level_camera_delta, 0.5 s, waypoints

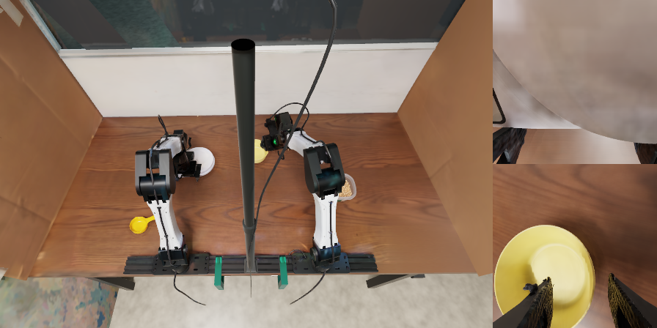R 82 886 701, -38 80 46, 91 25 33, 44. L -274 938 554, 0 100 -3, 100 0 -2, 90. Camera 959, -1 83 56, 100 1 0

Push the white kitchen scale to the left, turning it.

R500500500500500500500 L493439486506503500501
